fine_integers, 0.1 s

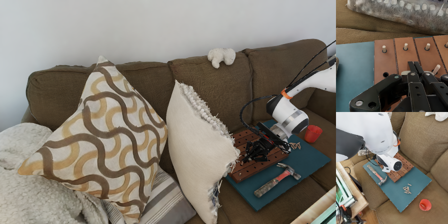R 425 71 98, 2 82 -57, 100 -3 -2, 4. Camera 1 733 880, 70 -37 -60, -43 -90 5
42466,7132,9845,-16792,-16069,-8537,406

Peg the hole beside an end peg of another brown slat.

42389,7318,10345,-16372,-16472,-8603,21
